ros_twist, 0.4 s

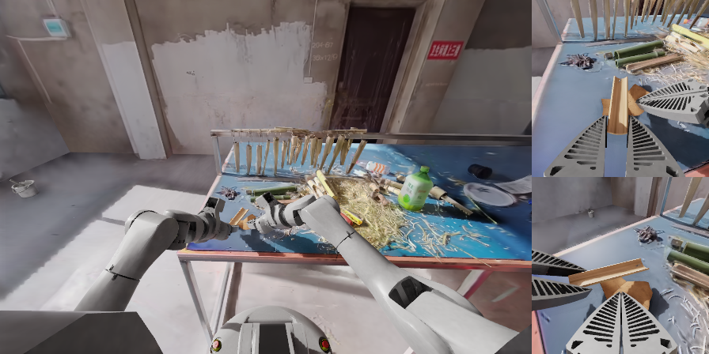R 378 93 22, 51 57 -64, 74 -67 -1, 0. L 341 160 41, 71 -23 -67, -32 -95 0, 36. Base. Camera -236 28 598, 87 -1 -49, 0 -100 0

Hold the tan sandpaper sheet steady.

right_twist: {linear: {x: 0.000, y: 0.000, z: 0.000}, angular: {x: 0.00, y: 0.00, z: 0.00}}
right_gripper: {position: 0.000}
left_twist: {linear: {x: 0.007, y: -0.001, z: -0.016}, angular: {x: -0.01, y: -0.01, z: 0.00}}
left_gripper: {position: 0.031}
cmd_vel: {linear: {x: 0.000, y: 0.000}, angular: {z: 0.000}}
